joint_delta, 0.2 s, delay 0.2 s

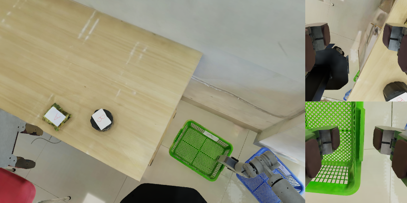R joints 120 -72 31 55 -144 56 62, 421 -326 105, 13 3 -99, -48 -87 -9, 69. L joints -13 40 -39 -103 -116 133 -157, 344 515 790, 0 0 -100, 100 -4 0, 102. Camera 273 26 1712, 30 7 -95, 10 -99 -4

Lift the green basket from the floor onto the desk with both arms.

R498493499474505479486500
